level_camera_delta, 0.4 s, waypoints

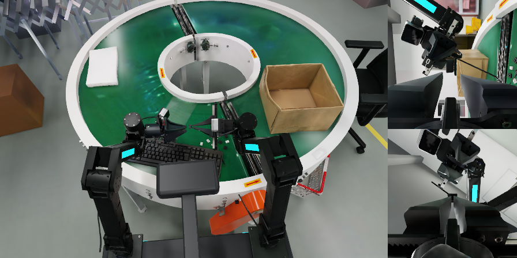R -18 702 495, -99 -10 -4, -1 52 -86, 3. L -60 739 510, 100 0 7, 0 100 0, 25. Camera 961, -2 82 57, 100 3 0

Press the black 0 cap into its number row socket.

R499528514580502496497 L500500500500500500499
